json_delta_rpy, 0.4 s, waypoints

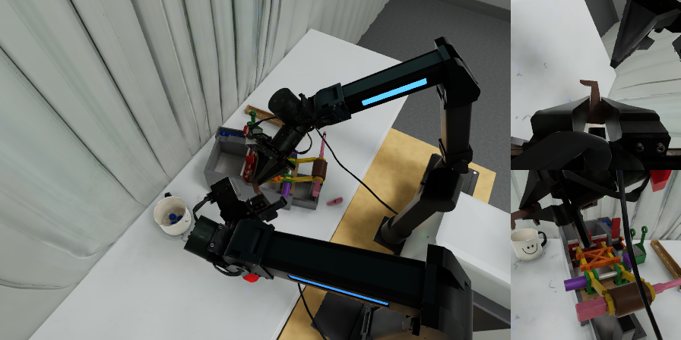R 389 135 249, 11 89 -44, 42 36 83, 15. L 360 192 274, 36 -76 -54, 56 64 -53, 29. Camera 192 420 874, 30 -42 -86, -83 -56 -1

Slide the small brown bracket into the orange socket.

{"right": {"position": {"x": 2.0, "y": 2.3, "z": 8.6}, "rotation": {"roll": 1.2, "pitch": -1.8, "yaw": 0.2}, "grip": 0.00}, "left": {"position": {"x": 4.7, "y": -14.1, "z": -18.1}, "rotation": {"roll": -0.6, "pitch": 2.0, "yaw": 0.6}}}
